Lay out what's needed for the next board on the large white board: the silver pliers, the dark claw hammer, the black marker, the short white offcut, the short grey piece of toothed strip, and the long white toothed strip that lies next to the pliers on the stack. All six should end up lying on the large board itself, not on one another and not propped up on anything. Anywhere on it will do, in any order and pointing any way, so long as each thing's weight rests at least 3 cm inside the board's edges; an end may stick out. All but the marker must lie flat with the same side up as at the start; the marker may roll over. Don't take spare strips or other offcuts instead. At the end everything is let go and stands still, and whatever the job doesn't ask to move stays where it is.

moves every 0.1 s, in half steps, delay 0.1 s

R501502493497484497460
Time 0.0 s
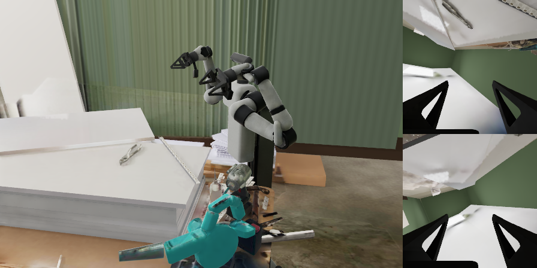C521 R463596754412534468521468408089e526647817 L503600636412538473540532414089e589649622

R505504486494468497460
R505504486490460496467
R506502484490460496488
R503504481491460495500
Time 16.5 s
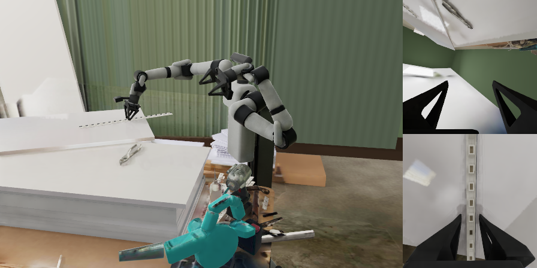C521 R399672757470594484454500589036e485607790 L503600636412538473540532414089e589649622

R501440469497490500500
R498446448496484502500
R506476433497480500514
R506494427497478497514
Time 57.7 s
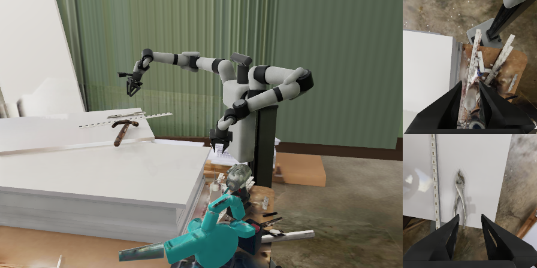C521 R397646792461590483457499590044e496599801 L523678644490596526599511496034e608592640

L542564484499490499500
L536566484497490497500
L533570484496490496500
L526574489494490495500
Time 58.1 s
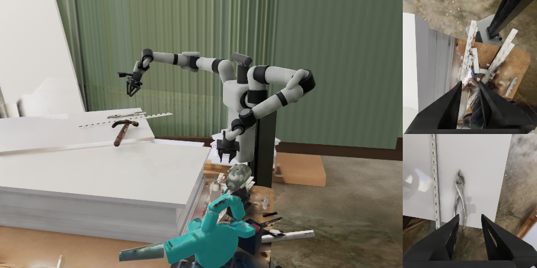C521 R397646792461590483457499590044e496599801 L530691642489597523599511501034e608593640

L521576489493490496500
L512572495494492495500
L508564497493494493500
L504550498494498495500
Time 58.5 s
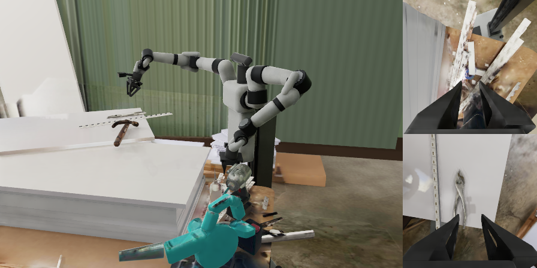C521 R397646792461590483457499590044e496599801 L531704640491598518599508507034e602593635

L507532501
L505528497497498497500
L503528497497496497500
L503530500497496495500
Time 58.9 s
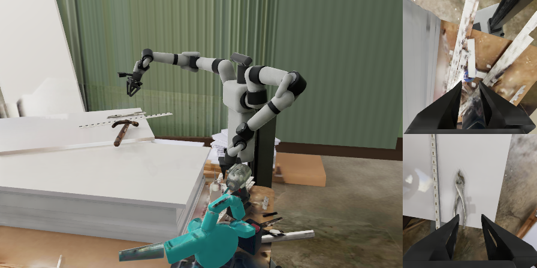C521 R397646792461590483457499590044e496599801 L531709640492598516599507507034e595593631

L503526500
L503520500
L503518497499498499500
L503518497
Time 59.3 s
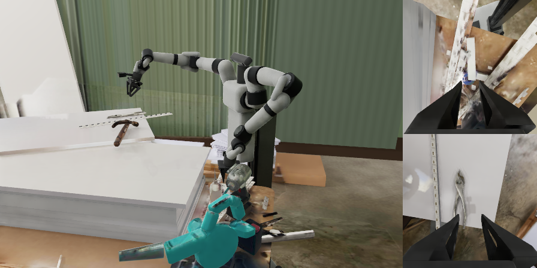C521 R397646792461590483457499590044e496599801 L531712640493599514600506508034e591594629

L503520500497496497500
L503516500
L503510500e500510492
L503506500e505508494
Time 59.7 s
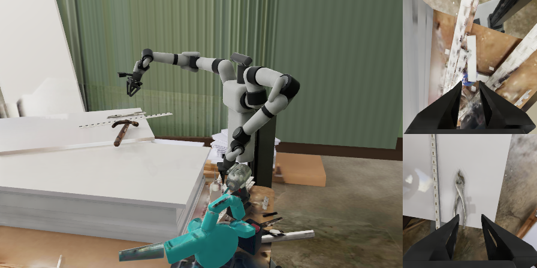C521 R397646792461590483457499590044e496599801 L530715640494599513599505509034e589595627

L511506499
L520510505
L509504502
L500500497
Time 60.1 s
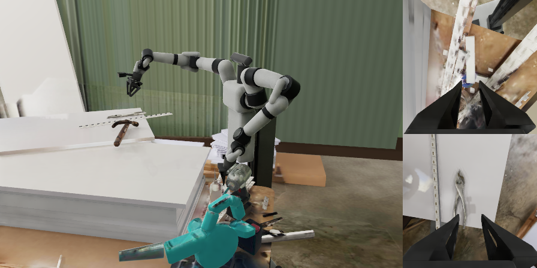C521 R397646792461590483457499590044e496599801 L532715640495599514599504510034e589596627

L498500496
hold
hold
hold
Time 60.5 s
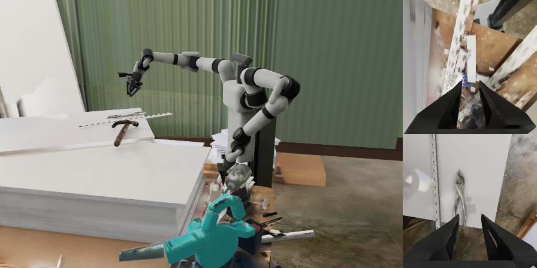C521 R397646792461590483457499590044e496599801 L531715640494599513599504510034e589596626

hold
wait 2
L501516499
L504530498500496500500
L507534498
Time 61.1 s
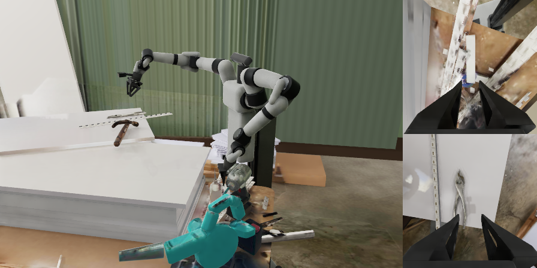C521 R397646792461590483457499590044e496599801 L532717640494599513599505511034e588597626

L504524498
L501520499
L499520499
L499520499
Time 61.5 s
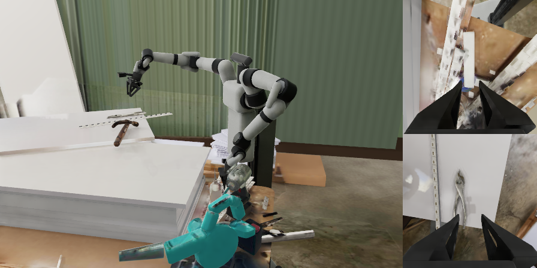C521 R397646792461590483457499590044e496599801 L532721640494599513599505511034e585599624

L500514500
L499514499
L500514497
L499512499
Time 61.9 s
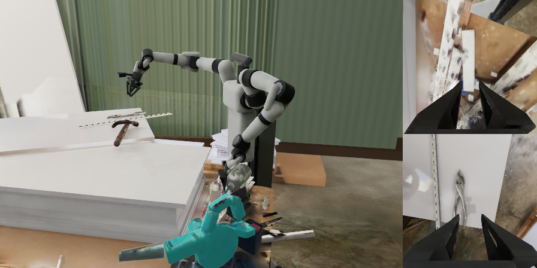C521 R397646792461590483457499590044e496599801 L532724640494599513599504511034e583601623

L499508499
L497508497
L499506499500498500467
L499504499500498500467
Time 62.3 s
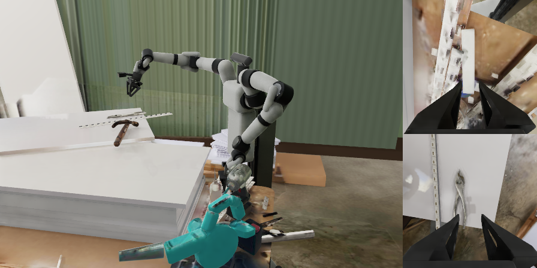C521 R397646792461590483457499590044e496599801 L532725640494599513599505511021e582601622

L501500499500498500480
L503500500500500500484
L501500499500500500484
L500500497500500500484
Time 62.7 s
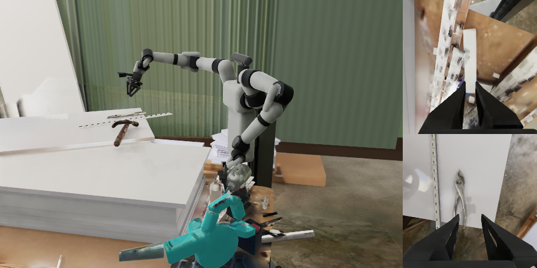C521 R397646792461590483457499590044e496599801 L532725640494599513599505512018e583600623

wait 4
L500480500
L503458500
L500436500
L497430500
L497426497501504501490
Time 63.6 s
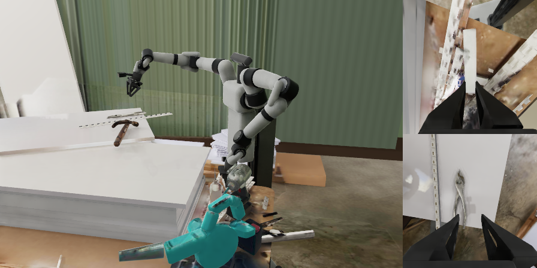C521 R397646792461590483457499590044e496599801 L532715640495599513599504512018e590596627

L499424499504506501490
L496424499503508503490
L489422498504508504490
L487422502506510503490
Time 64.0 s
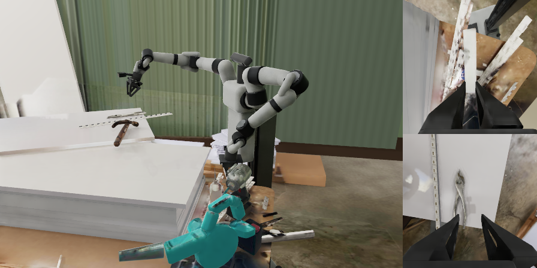C521 R397646792461590483457499590044e496599801 L533701640496598517600503506018e601592635

L486424504506510503490
L481426510506510503490
L478428510504510501490
L470430513503512500490
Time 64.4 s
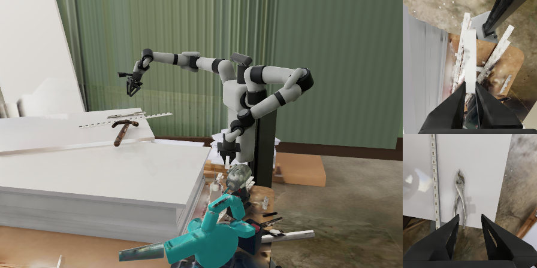C521 R397646792461590483457499590044e496599801 L529686641497598521600504499018e607590639

L464434519503512500490
L456442522503514500490
L450448525501514501490
L445454529500512500490
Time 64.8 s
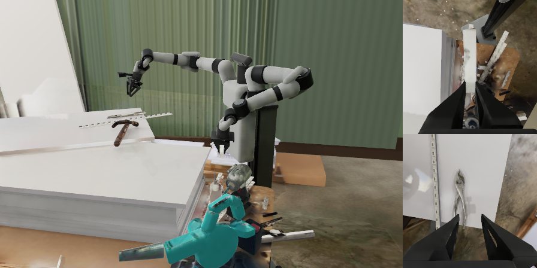C521 R397646792461590483457499590044e496599801 L522675644498597523600504492018e605590638

L442458529499510499490
L439464532497512497490
L439468532497510497490
L435472531497508497490
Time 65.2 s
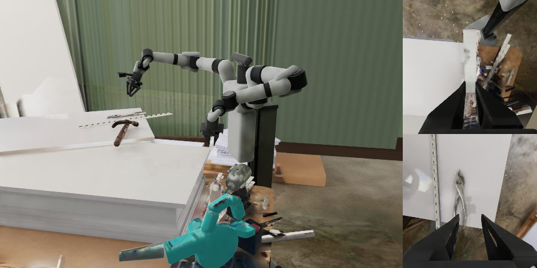C521 R397646792461590483457499590044e496599801 L510667649501598521599502486018e595589632

L434476529497506497490
L434482529497506497490
L435486531497506497490e423490487
L435490531e420490490
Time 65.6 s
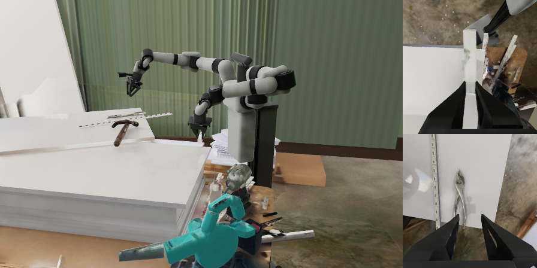C521 R397646792461590483457499590044e496599801 L497663654503598520599500483018e582588627

L431488532496504502490
L424486534
L430496534497500500490
L432502534
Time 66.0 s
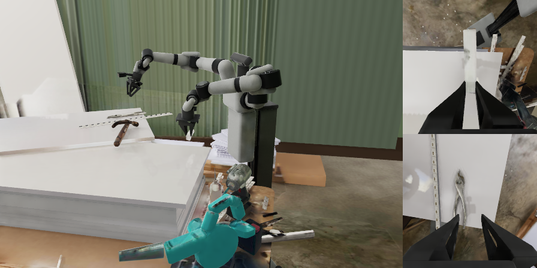C521 R397646792461590483457499590044e496599801 L483661659502599516598501483018e567588626

L434504538
L433502536500498500490
L435504536
L436504539500498500490
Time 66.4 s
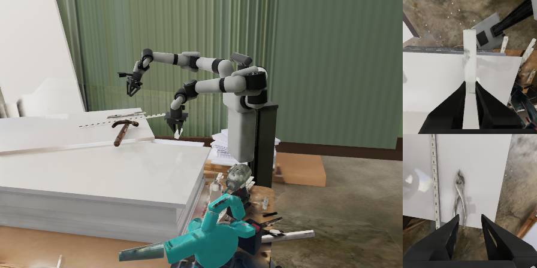C521 R397646792461590483457499590044e496599801 L470661665501599516599501484018e552590627

L434504538499496499490
L434504538499496499490
L434502538500496500490
L435500536500494500490
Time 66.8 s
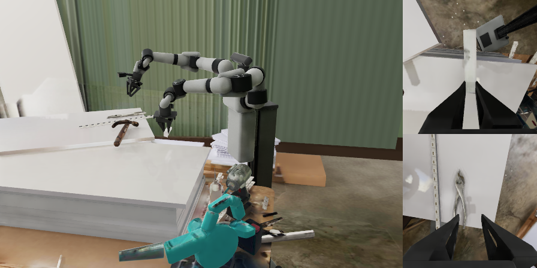C521 R397646792461590483457499590044e496599801 L457661672500599515599501488018e539592630

L435498536500494500490
L436496539499494501490
L436496539499494501490
L436496539500492500490
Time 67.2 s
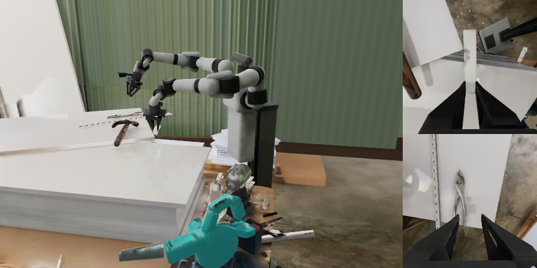C521 R397646792461590483457499590044e496599801 L444660677498599514600503494018e527595636

L436496539500492500490
L434496541500492500490
L436498542500494500490
L436502542501492501490
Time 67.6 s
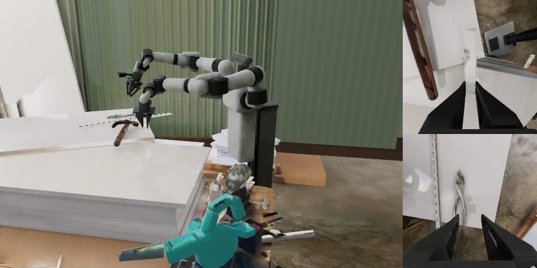C521 R397646792461590483457499590044e496599801 L432659682497599514600503500018e518598644

L443506540500492500490
L463508529
L475514526500498500490
L474520520
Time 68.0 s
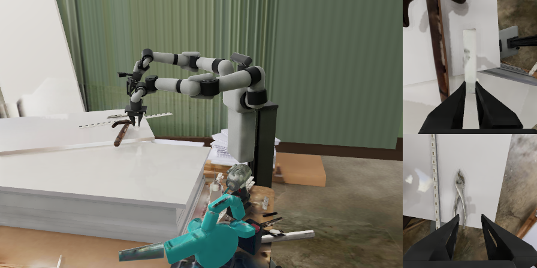C521 R397646792461590483457499590044e496599801 L422660688495599513600504504018e510602654

L474522517500496500490
L481516518
L489514515
L495516509
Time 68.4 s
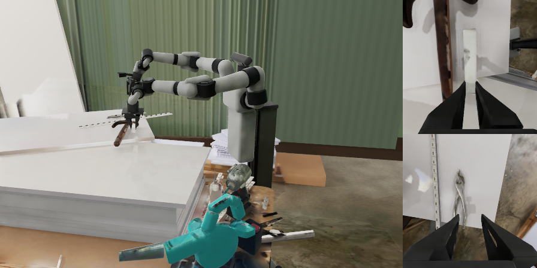C521 R397646792461590483457499590044e496599801 L418663690495599513600504507018e507604658

L496518504e498498509
L496516502e499496510
L500514503
L496506507
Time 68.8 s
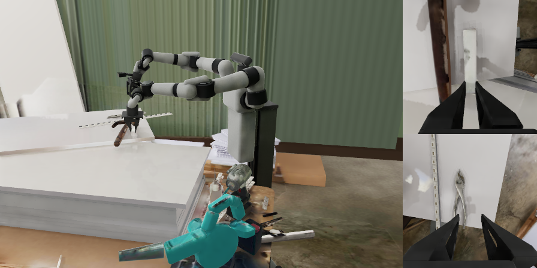C521 R397646792461590483457499590044e496599801 L417667690496599513600503507018e506605659

L499510507
L499506507501500501519
L500504506501500501519
L500504503500500500517
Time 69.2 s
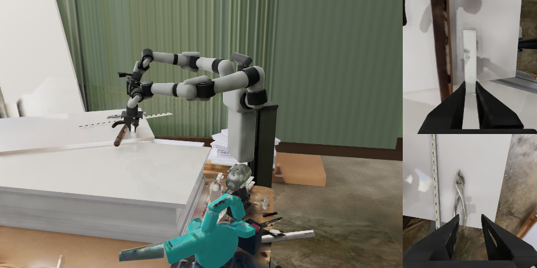C521 R397646792461590483457499590044e496599801 L417667690494599513600505507033e506605660

L502504504
L501504501
L501504501
hold
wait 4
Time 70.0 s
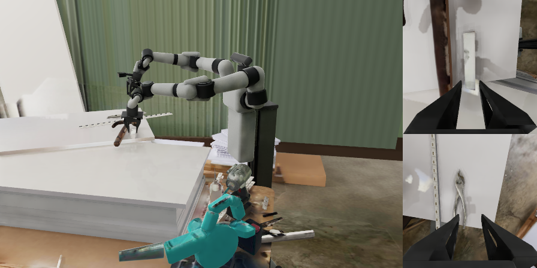C521 R397646792461590483457499590044e496599801 L417668690494599513600505507035e507604659

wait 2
L507474498
L510446495500502500500
L532442483501506501500
L545448465500508503500
L557472451500508503508
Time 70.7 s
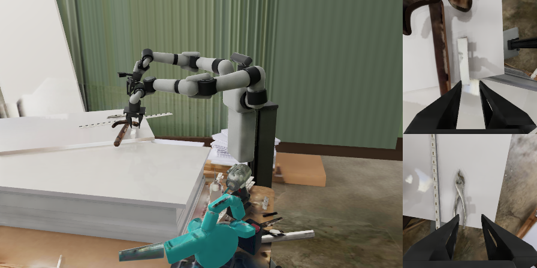C521 R397646792461590483457499590044e496599801 L423660691496599514600504502035e511600654

L559486446500508503508
L561492450500508503505
L560492454500508503500
L561494455500508503500
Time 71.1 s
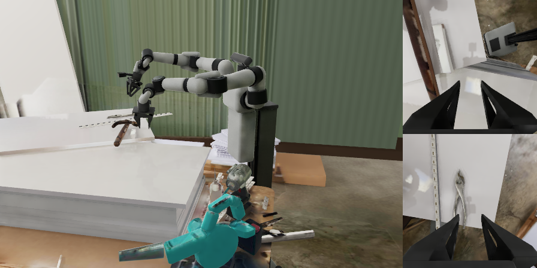C521 R397646792461590483457499590044e496599801 L434660683496599515600504497042e519596644

L561496455502510504500
L560498454502508504500
L560500454500506503500
L561500458499508504500
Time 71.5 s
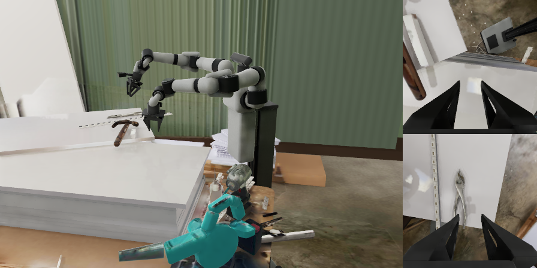C521 R397646792461590483457499590044e496599801 L448662675496599516599505489042e532593634

L562498461500508506500
L561498458500508506500
L560498457502506504500
L561498458500506506500
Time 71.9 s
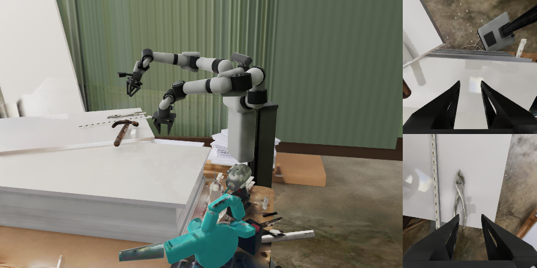C521 R397646792461590483457499590044e496599801 L461663668496598517598507483042e545590629

L560494460500506506500
L561494458499506507500
L560494457500506508500
L563496460499504507500
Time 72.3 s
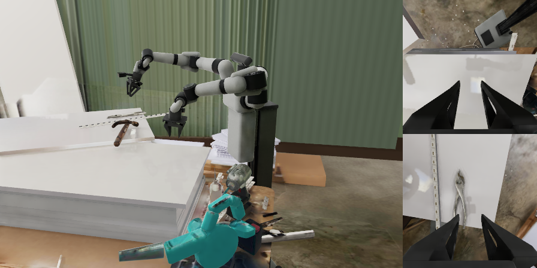C521 R397646792461590483457499590044e496599801 L473664662494598518597510478042e559588626

L561496458499504507500
L560496463499504507500
L562498461500504508500
L562500464500504508500
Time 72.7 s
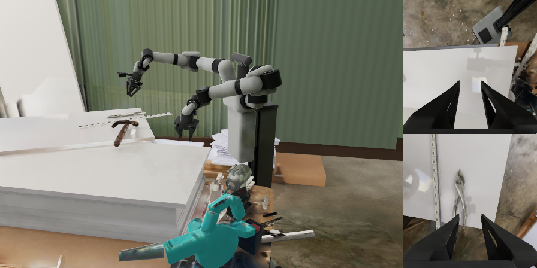C521 R397646792461590483457499590044e496599801 L486665655491598519596513474042e574587627

L563500462499502507500
L562502464499502507500
L562504467500502506500
L562510467
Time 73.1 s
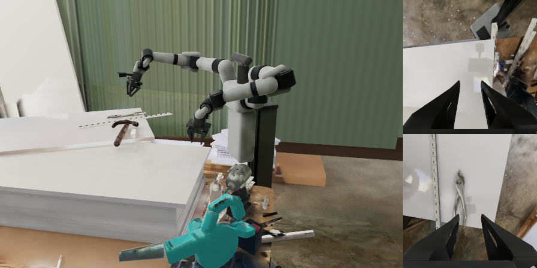C521 R397646792461590483457499590044e496599801 L499668649489597520595516472042e589588630

L561512468497500506500
L561514471499502507500
L559516473499502507500
L558520471
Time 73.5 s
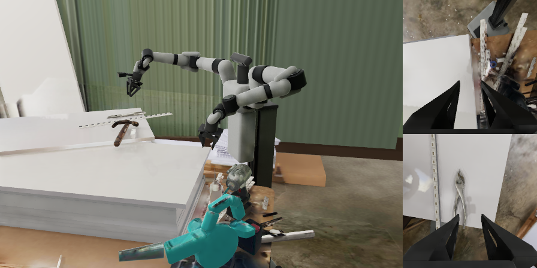C521 R397646792461590483457499590044e496599801 L510671644487597519594518471042e599589634

L559522473
L558524474
L557526473
L556530470
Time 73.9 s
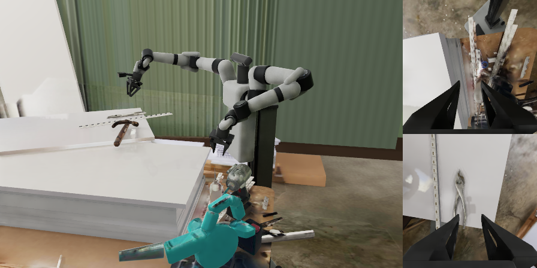C521 R397646792461590483457499590044e496599801 L522677640487597520593519470042e608592640

L556530470497498503500
L558534471
L558534471497498500500
L557534473
